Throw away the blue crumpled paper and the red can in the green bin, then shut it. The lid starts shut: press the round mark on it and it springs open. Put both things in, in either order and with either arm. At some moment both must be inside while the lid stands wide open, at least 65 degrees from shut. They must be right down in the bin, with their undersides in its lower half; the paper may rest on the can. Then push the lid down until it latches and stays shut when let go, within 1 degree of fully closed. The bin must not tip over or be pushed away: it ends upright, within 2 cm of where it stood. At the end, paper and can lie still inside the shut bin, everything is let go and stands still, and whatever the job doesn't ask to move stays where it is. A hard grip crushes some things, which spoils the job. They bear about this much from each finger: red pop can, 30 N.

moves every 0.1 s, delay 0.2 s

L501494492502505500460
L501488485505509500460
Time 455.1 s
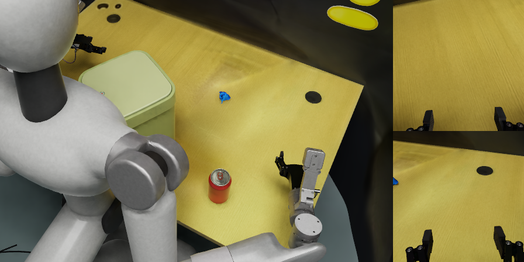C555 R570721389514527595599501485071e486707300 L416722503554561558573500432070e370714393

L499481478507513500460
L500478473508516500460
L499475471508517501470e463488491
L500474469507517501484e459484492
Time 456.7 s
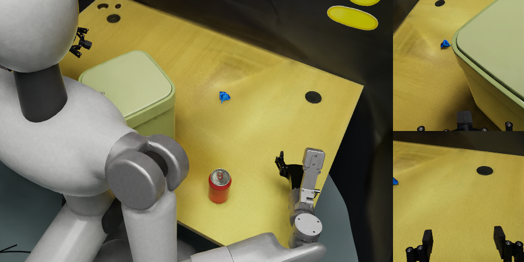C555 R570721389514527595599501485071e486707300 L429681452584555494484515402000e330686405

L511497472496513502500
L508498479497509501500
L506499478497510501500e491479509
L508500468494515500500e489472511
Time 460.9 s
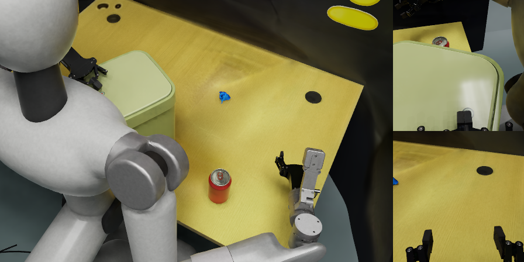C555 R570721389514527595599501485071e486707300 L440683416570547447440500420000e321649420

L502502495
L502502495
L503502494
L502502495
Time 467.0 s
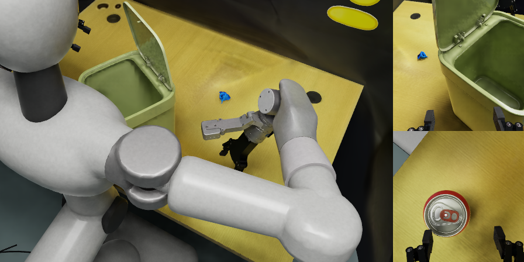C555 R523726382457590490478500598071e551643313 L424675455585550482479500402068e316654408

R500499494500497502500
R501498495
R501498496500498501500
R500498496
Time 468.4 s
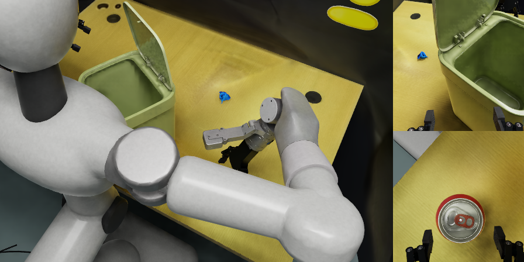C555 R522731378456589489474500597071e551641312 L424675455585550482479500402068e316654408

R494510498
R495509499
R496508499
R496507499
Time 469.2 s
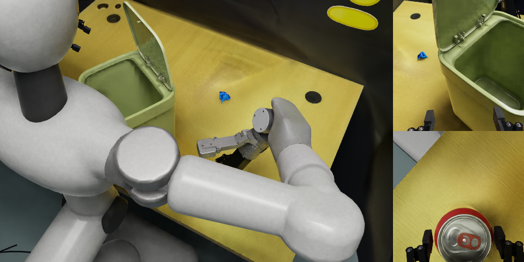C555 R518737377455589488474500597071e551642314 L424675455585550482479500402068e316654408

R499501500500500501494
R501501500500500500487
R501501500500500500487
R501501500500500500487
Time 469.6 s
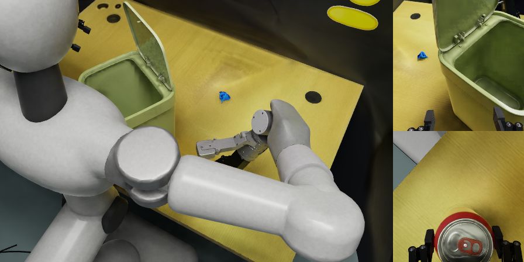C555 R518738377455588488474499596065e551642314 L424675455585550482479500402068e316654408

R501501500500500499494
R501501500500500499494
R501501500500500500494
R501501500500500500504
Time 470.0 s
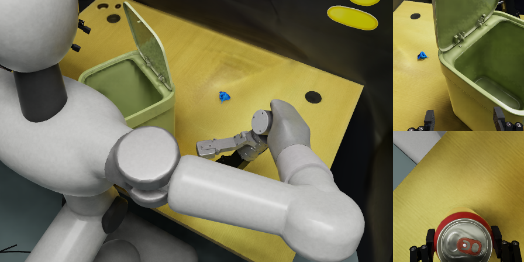C555 R518738377455588488474499596064e551642314 L424675455585550482479500402068e316654408

hold
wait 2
R496491506498505500500
R492480512495510501500
R484471522496514502500
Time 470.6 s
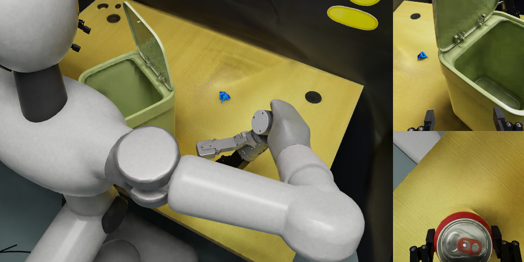C555 R517737377454588488477501597064e551641315 L424675455585550482479500402068e316654408

R480470527496516502500
R478469527496517503500
R478469527497517503500
R478466524497517503500
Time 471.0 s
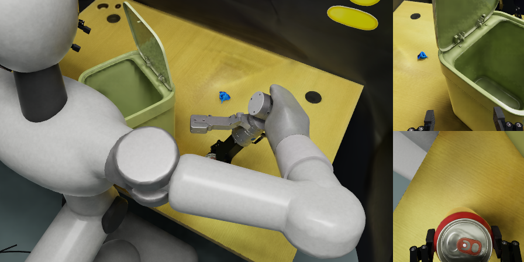C555 R509725386448585493501509600064e552640316 L424675455585550482479500402068e316654408

R478464521497517503500
R479459518497517503500
R479455516496517504500
R480452512496515503500
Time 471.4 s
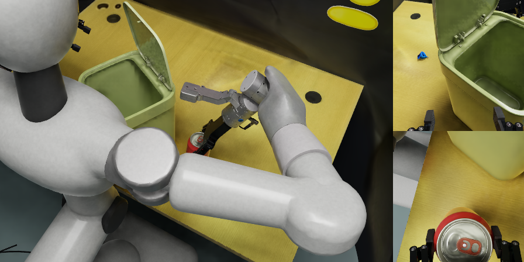C555 R500711394443582502526516595064e552638317 L424675455585550482479500402068e316654408

R481452507497513502500
R482454502498509500500
R483457499499506499500
R481457495501503498500
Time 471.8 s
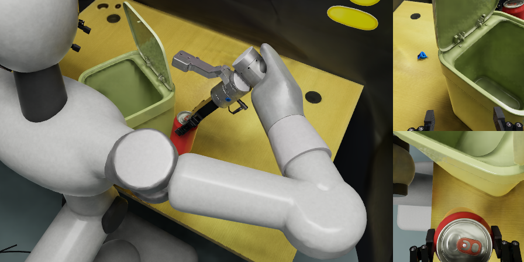C555 R492692397441580508544524587064e551636315 L424675455585550482479500402068e316654408

R481458493502501496500
R479458491504497495500
R477458490506494494500
R477463491508492493500
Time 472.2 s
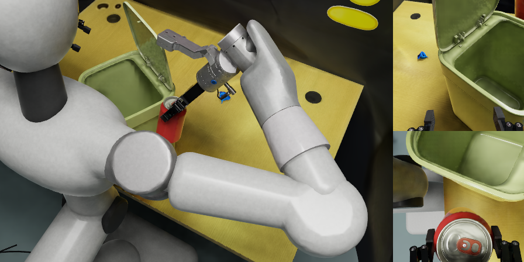C555 R484675394444582510547521586064e551633316 L424675455585550482479500402068e316654408

R478467494510489493500
R480474498510489493500e496475508
R482480502510489494500e495474507
R484485508511490493500
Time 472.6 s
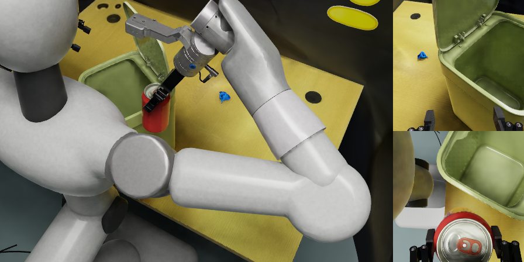C555 R475662392449585512536508593064e550626320 L424675455585550482479500402068e316654408

R483488512511490494500
R480492518511490495500
R479496520510492496500
R483498515507495497500
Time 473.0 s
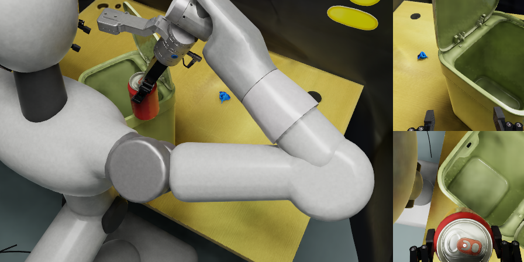C555 R467657398454587521522489597064e549618326 L424675455585550482479500402068e316654408

R487501512504497498500
R489503511503499498500e495488511
R490504509502499499500e495489509
R493503507502499499500
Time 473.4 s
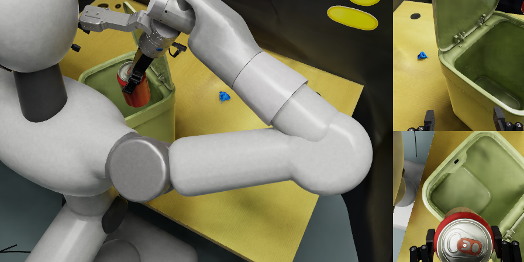C555 R463658403456586524519483597064e548614332 L424675455585550482479500402068e316654408

R494502506
R495502505501500499500
R495502505502500499500
R495502504
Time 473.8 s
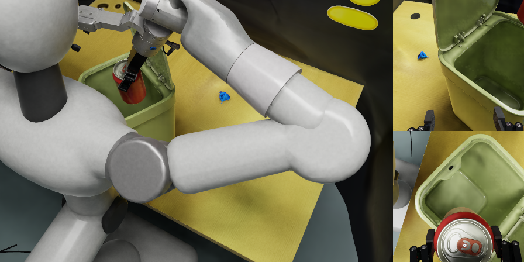C555 R460659405457586526518480596064e547611335 L424675455585550482479500402068e316654408

R495502503
R496502503
R497500502e497494499
R499500501e498495497
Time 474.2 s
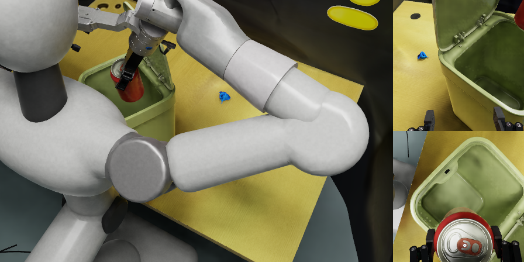C555 R458660407457586527518479596064e546610336 L424675455585550482479500402068e316654408

hold
hold
hold
hold
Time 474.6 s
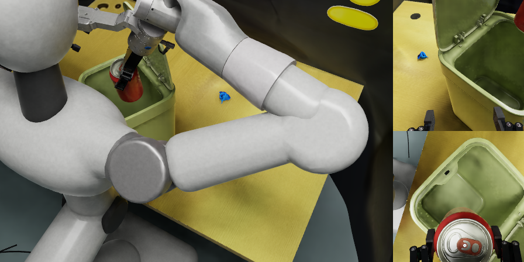C555 R458660407457586527518479596064e545609338 L424675455585550482479500402068e316654408

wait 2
R495511509502500498500
R491522517502500495500
R487531516500499495500
R487532516501500496500
R490526513500501497500
R490527511500503498500
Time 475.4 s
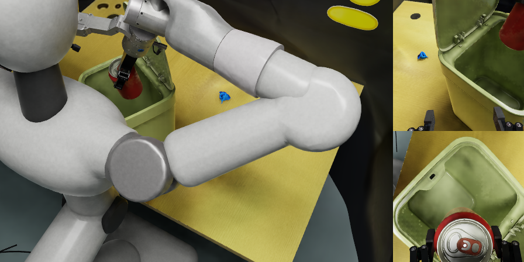C555 R454670417463587532518473595064e543608348 L424675455585550482479500402068e316654408

R490529516502506499500
R491528511501504499500
R492528511500507501500e493504522
R493530516501511503500e493506524
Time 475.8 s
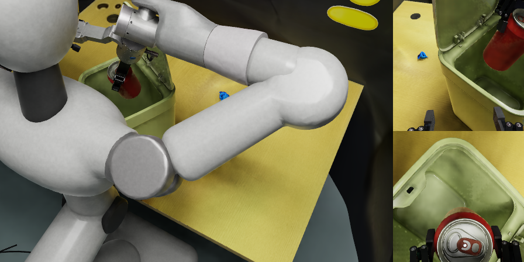C555 R451680424467586538525469592064e540609358 L424675455585550482479500402068e316654408

R496522510500507501500
R495520505499508502500
R496520511500513503500
R496522506500514503500
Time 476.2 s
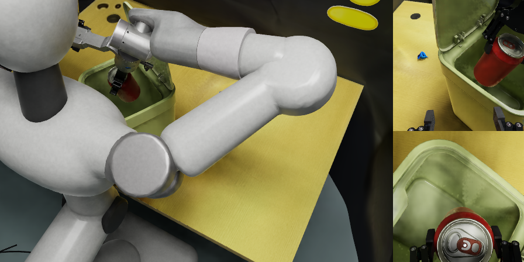C555 R450687429470585544538468587064e538611365 L424675455585550482479500402068e316654408

R497520503500514502500
R498518500499513502500e490502516
R498517499499513502500
R499517499499514503500
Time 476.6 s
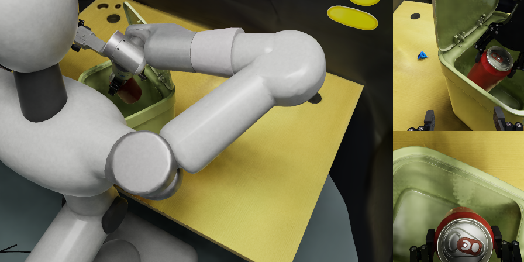C555 R449694432477583550557470576064e536614372 L424675455585550482479500402068e316654408

R498518497498513504500
R498517497497513505500
R497516498497513505500
R498515498497513506500
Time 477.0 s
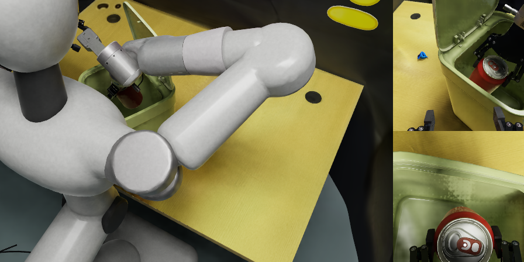C555 R449700433483583554573474563064e533616377 L424675455585550482479500402068e316654408

R498513498497512507500e503523508
R499512497496512507500e505525506
R499511497496513508500
R500509498497513507500
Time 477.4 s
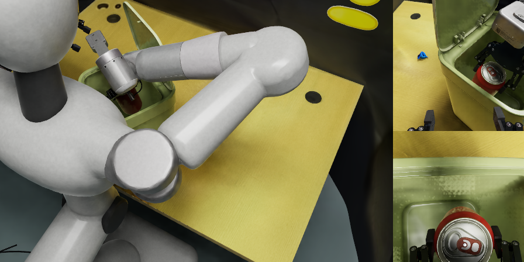C555 R449705433486583553586483549064e532622381 L424675455585550482479500402068e316654408

R500508498498513507500
R500509499498513506500
R500511498497513506500e501520505
R500513499496513505500e499521506
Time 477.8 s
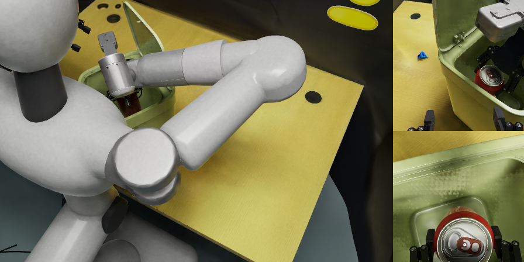C555 R450708433489584554595493531064e533628382 L424675455585550482479500402068e316654408

R500515499496513505500
R499518500496512503500
R500521499496512502500
R500525499497510501500
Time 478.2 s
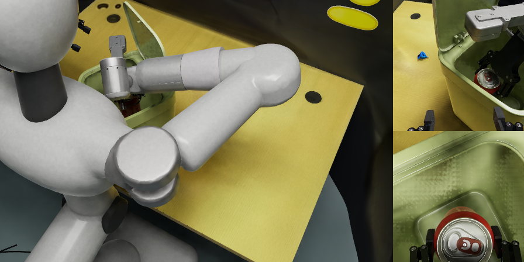C555 R451714434494585552599499512064e531635385 L424675455585550482479500402068e316654408

R500525498497508501500
R500522498497506500500
R501518498498503500500
R501514498499502500500
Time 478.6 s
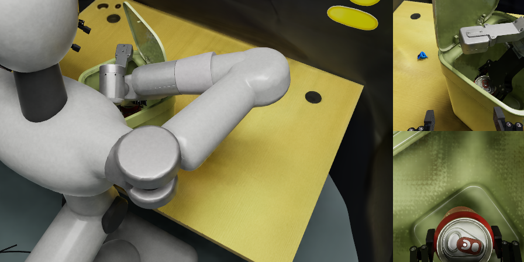C555 R452722434500587549600500499064e528640389 L424675455585550482479500402068e316654408

R501511498
R500509498
R500508499
R499508499500501500500
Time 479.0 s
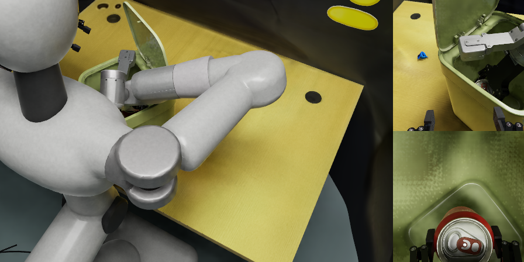C555 R453727434501587549600500497064e527643390 L424675455585550482479500402068e316654408

R500507499
R500508498
R500506499
R499503499499500500514
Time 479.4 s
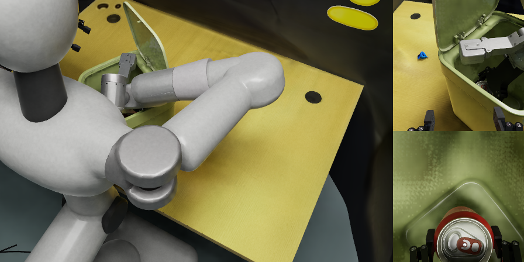C555 R453730434502587549600500496064e527645390 L424675455585550482479500402068e316654408

R498501499499500500507
R498500499500500500505
hold
hold
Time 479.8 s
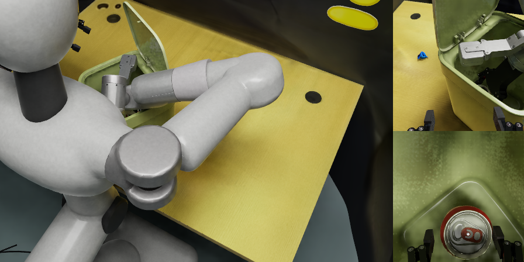C555 R453730434503587549600499496070e526645390 L424675455585550482479500402068e316654408

hold
hold
hold
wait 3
R498487505503497500500
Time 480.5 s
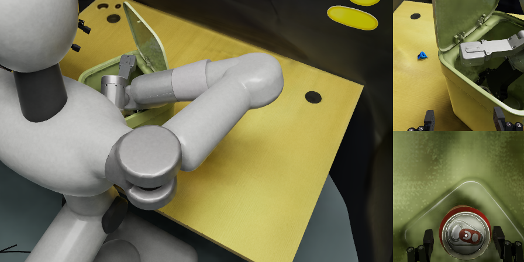C555 R453730433502587549600499496070e527644390 L424675455585550482479500402068e316654408

R496473511506494500500
R496467512507490499500
R496469509507487498500
R496473506506486497500
R497476504504486496500
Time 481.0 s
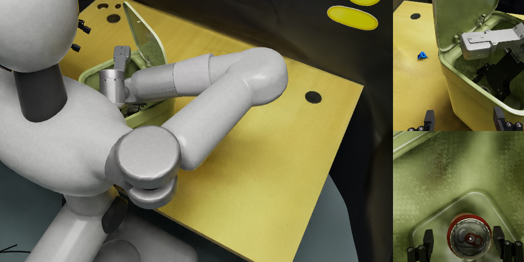C555 R450719436495583556599498512070e529638388 L424675455585550482479500402068e316654408

R497478501504485496500
R498479500504485495500
R499482498503485495500
R499483499503485495500
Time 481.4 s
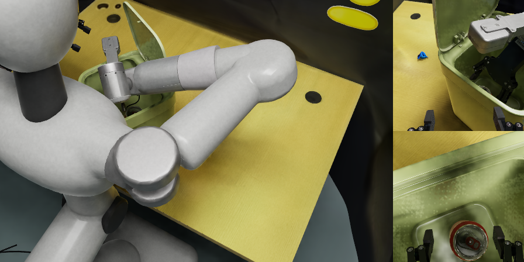C555 R448712436488581557595492531070e531631385 L424675455585550482479500402068e316654408

R501485497502486494500
R502486497502486494500e509493488
R503486497502485494500e510495487
R503489495501486494500
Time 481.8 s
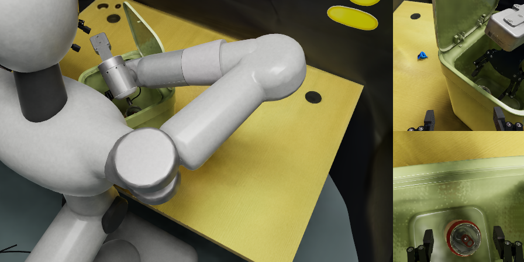C555 R447706434482580557584483551070e533625381 L424675455585550482479500402068e316654408

R505489495500487494500
R505489494500487493500
R507488494500487493500
R508488493499486493500
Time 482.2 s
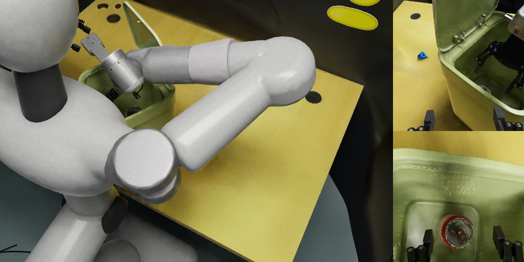C555 R448702431478583552570476567070e536622376 L424675455585550482479500402068e316654408

R510487492498486493500
R510486490497486492500e505490486
R511483487494487492500
R512480484492487493500
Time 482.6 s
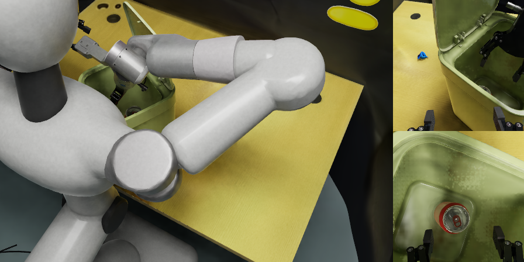C555 R451697425476588541548474584070e538617370 L424675455585550482479500402068e316654408

R516474479491489492500
R519470474489490491500e494464475
R523468471489493491500e491457468
R529466471491497490500
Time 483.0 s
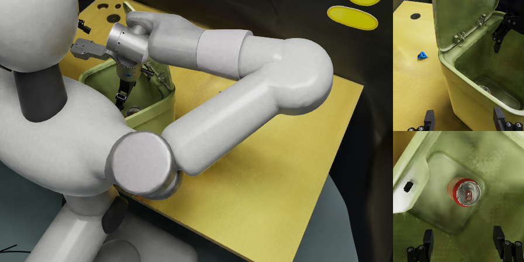C555 R456690415479595523531483594070e538611364 L424675455585550482479500402068e316654408

R527472474494501491500
R524477478496503493500
R523481477496502493500e491476464
R515488487498502496500e489477471
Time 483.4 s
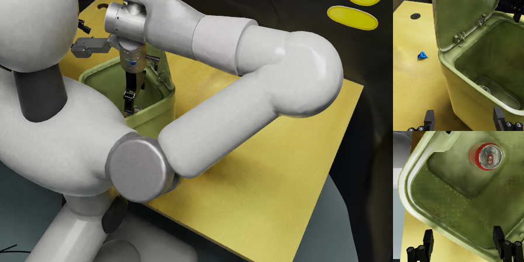C555 R466679403491599511527491596070e536599352 L424675455585550482479500402068e316654408

R519489491501503498500
R526488485500504500500
R529486482499504501500
R518491489
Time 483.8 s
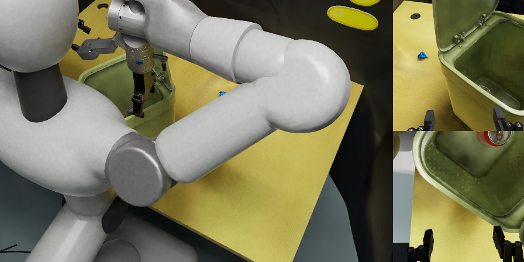C555 R475674395495600508530494595070e536596338 L424675455585550482479500402068e316654408

R519499503503503507500
R527505512505503513500e522534467
R523505510504504513500
R521505514503507513500
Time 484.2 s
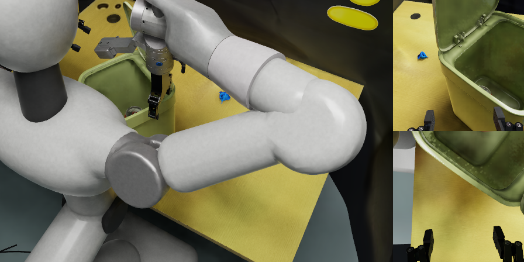C555 R483674396487598512532493594070e540602328 L424675455585550482479500402068e316654408

R524506520504510514500
R519505515502508511500
R518507515502508510500
R522511519502511511500
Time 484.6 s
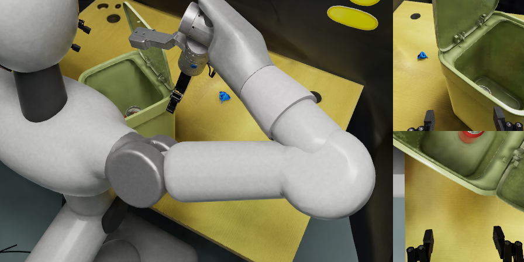C555 R492676403471594519543495590070e546614319 L424675455585550482479500402068e316654408

R521511517501510510500
R518514517500509508500
R519518522501510507500
R521521523500511508500e506516506
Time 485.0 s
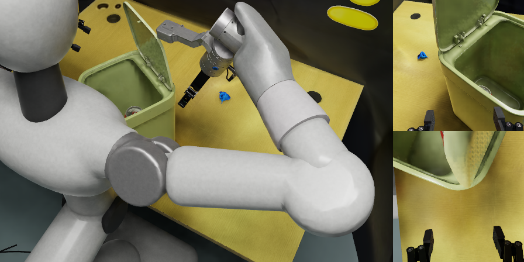C555 R499680410464590525554498584070e548620318 L424675455585550482479500402068e316654408

R514514513499507505500e505513504
R511517513499506504500
R512521520500508503500
R514526523499509503500
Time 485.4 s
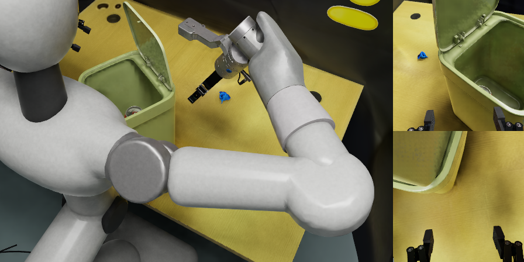C555 R505686417460587530563501578070e550624321 L424675455585550482479500402068e316654408

R510519514499506502500
R509521514499506501500
R511524520499508501500
R512529521498508501500
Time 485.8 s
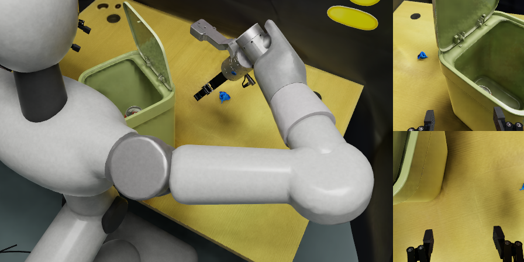C555 R509694425461585535570503571070e551625326 L424675455585550482479500402068e316654408

R508521514499505501500e503509513
R507521514499506500500e503511513
R510526519499508500500
R510531520498509500500
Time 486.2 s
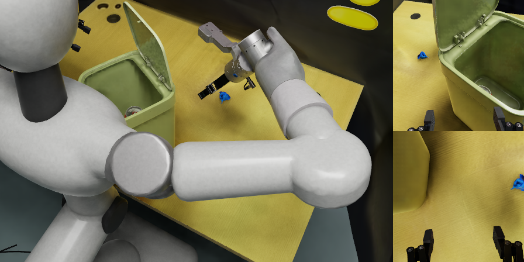C555 R513702433464585538577503564070e552627332 L424675455585550482479500402068e316654408

R507521513499506500500
R506521513499505500500
R509525520499508499500
R510530521499509499500
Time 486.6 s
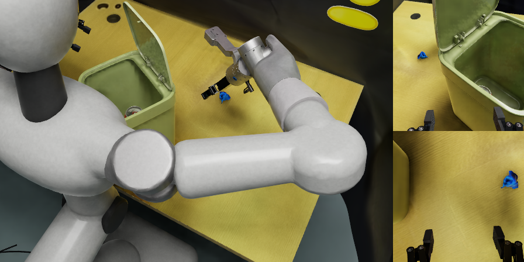C555 R516712440469586541583504556070e552630339 L424675455585550482479500402068e316654408

R506521514499506500500e500513514
R506521513499507500500e500515514
R509526518499509499500
R509531520499509499500
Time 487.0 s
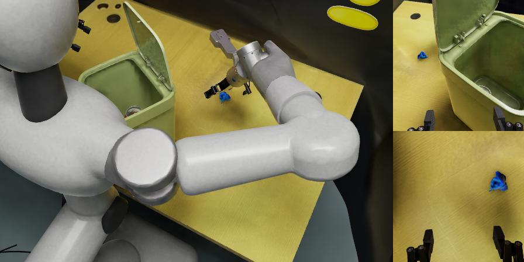C555 R520721448474586544589503546070e552634347 L424675455585550482479500402068e316654408

R506522514499506500500
R506522513499507499500
R509524519500509499500
R507527518500508499500
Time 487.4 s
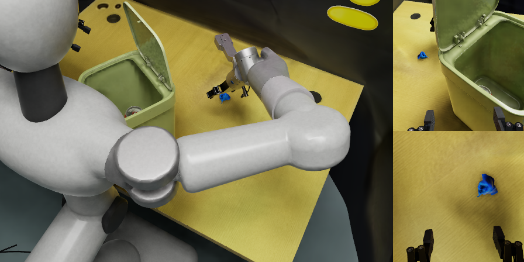C555 R523730455481587546594502535070e551639354 L424675455585550482479500402068e316654408

R506522514500507499500e495519513
R504518511499506499500e496518510
R504516508499505500500
R503514507500504500500
